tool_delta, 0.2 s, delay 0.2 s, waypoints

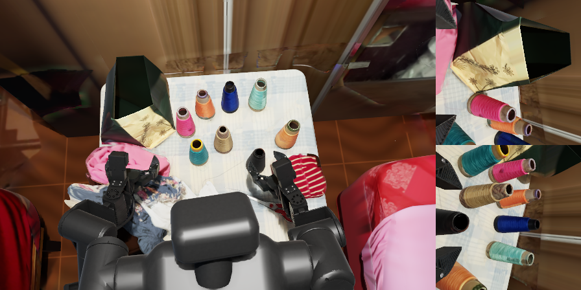R 131 1118 307, -32 59 74, 92 0 39, 80. L -266 1100 318, 7 62 78, 100 0 -9, 108. Camera 1331, -1 95 30, 100 1 0

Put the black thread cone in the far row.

R495502510500500499501
